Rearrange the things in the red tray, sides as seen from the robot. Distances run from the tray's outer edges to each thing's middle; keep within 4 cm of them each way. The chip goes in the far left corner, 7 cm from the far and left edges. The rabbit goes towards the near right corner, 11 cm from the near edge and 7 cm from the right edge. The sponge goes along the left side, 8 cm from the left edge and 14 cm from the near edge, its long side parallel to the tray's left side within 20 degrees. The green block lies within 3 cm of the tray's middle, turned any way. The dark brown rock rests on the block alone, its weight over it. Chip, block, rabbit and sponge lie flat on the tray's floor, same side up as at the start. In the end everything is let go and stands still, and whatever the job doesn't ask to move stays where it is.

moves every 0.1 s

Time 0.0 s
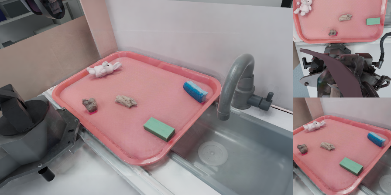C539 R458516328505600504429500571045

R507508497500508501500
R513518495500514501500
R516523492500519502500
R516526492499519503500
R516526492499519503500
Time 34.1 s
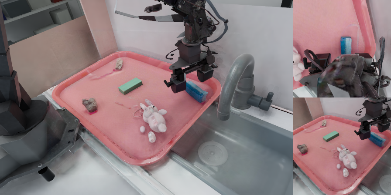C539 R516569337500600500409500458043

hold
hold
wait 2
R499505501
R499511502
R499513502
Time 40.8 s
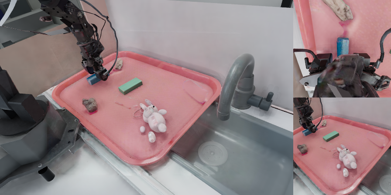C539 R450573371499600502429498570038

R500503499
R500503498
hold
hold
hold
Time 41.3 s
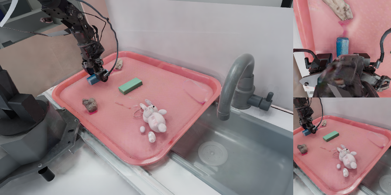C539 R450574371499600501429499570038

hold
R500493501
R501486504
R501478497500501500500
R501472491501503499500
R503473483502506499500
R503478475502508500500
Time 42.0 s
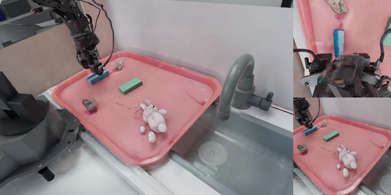C539 R450565366500600500430500572038

R503485469501509500505
R503488468501510500505
R503493466500511500505
R503496467500511500500
R502498479501507500500
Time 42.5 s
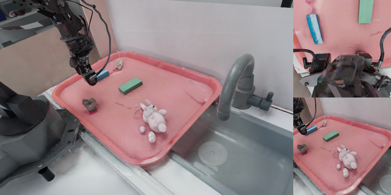C539 R451562351499600500442500581044

R502499482500506500500
R502500482500506500500
R502501481500506500500
R501500485501504500500
R501501488500503500500
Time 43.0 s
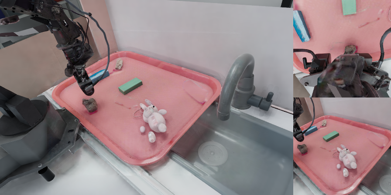C539 R452563343500600500449499586044

R501502490500503500500
R501503492
R501503493501502500500
R501502493500503500500
R501502493
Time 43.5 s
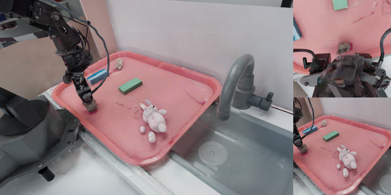C539 R452564339498600499453500588044

R501501496
hold
R502499501
R502499501
hold
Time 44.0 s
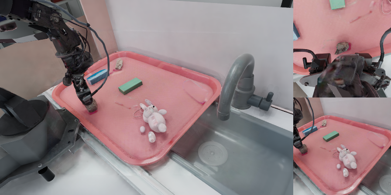C539 R452565338499600499453500588044

hold
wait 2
R500507500
R500515500
R499522498
R498526497498501502500
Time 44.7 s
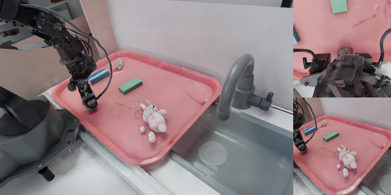C539 R453570340501600503453498588044

R498521496
R498515496
R498510497
R498509498
R498506498499500501460
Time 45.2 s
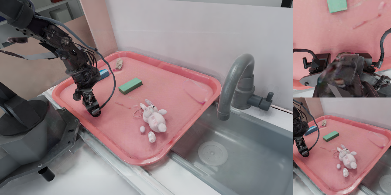C539 R453575340501600502454498589039

R498503497498500501460
R498501498499501501467
R498501498499500501467
R499501498499500501467
R499496498
R498491498
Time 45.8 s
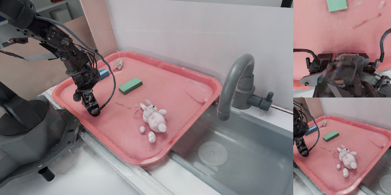C539 R453575339500600501453499588033

R499481499
R501471502
R501479503
R503491505503500498490
R501498503
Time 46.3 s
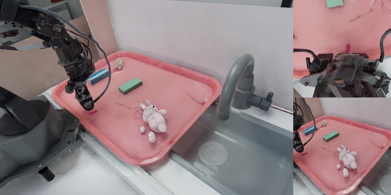C539 R452569337499600499453500588033

R500498502
R500498502
R500498502
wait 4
R508498506500495500490
R517496513500489500490
R524496517500486500490
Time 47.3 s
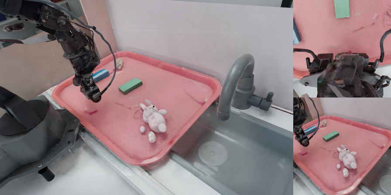C539 R457566341501600502443499582033

R526498517499486501490
R527500518499486501490
R527501519499486501490
R525504517499486502490
R522506515499488501490
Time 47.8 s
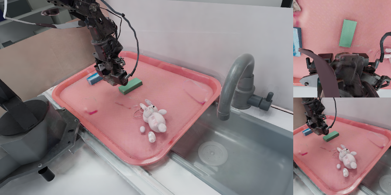C539 R469566350501600501423500563033

R516506511499492501490
R512508508499494501490
R510510506500495501490
R508511504499496501490
R506509504500497501490
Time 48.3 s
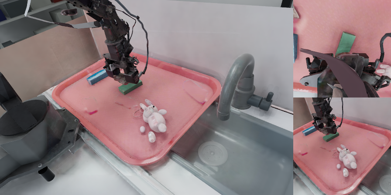C539 R474569353500600499416500554033

R505507504
R503508502
R502509501500499500490
R501510501
R500510500
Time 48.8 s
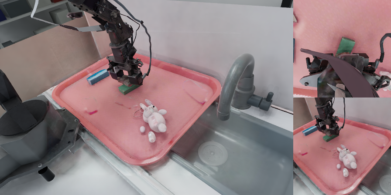C539 R476572355501600500415500553033

R500507499
R499504499
R499503499
R499503499
R499503498
R500503499
R500502500
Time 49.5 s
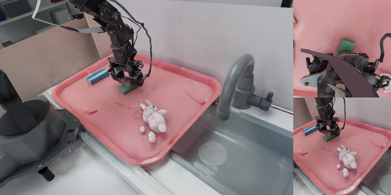C539 R476572355501600500415500553033

hold
hold
R499502499499500501514
R500501500500500500512
R501495500500500500511
R503487502
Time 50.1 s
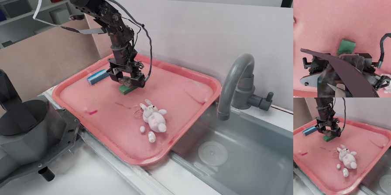C539 R476573354500600499415500553044

R502476502
R501467501
R500457500
R498453499
R494454495
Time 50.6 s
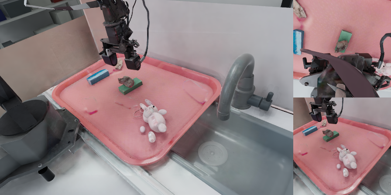C539 R475557353499600498415500553044

R491456492
R493473494
R498488500
R499496501
R498497500
R499497501
R499498501
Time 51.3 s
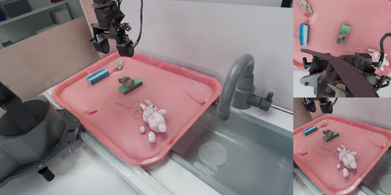C539 R473548351500600499415500553044

R499498501
hold
hold
hold
hold
hold
